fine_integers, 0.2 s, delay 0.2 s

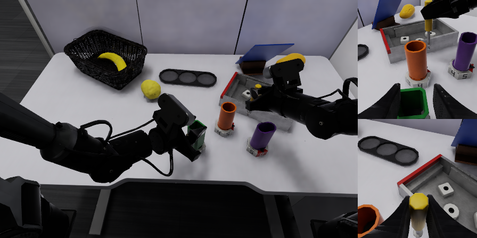R 330 -169 145, 83 32 -46, 36 -93 0, 15. L 221 -8 128, 64 -68 -36, -74 -66 -9, 33. Camera -93 16 536, 63 4 -77, 5 -100 -1
32975,-16927,14521,-24895,-4702,-15163,1538,22121,-812,12807,20745,-10082,14845,3309

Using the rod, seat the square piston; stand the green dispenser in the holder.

33418,-16835,15039,-24732,-4775,-15282,0,21105,436,11141,21633,-9196,14164,3388
